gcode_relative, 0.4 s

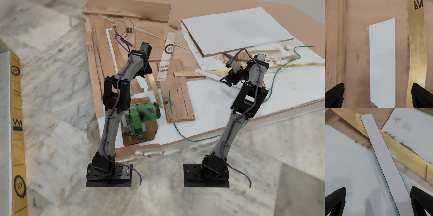R 528 -394 93, 49 48 -73, 71 -71 1, 76. L 559 119 75, 39 17 -91, 38 -93 -1, 76. Camera -150 -4 903, 49 -2 -87, 0 -100 2

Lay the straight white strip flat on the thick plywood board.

T1 G91 G1 X0.5 Y-0.4 Z-0.3 A-0.1 B-0.1 C-0.2 S75.3
T2 G91 G1 X0.1 Y0.1 Z-0.5 A0.0 B0.0 C0.0 S74.7
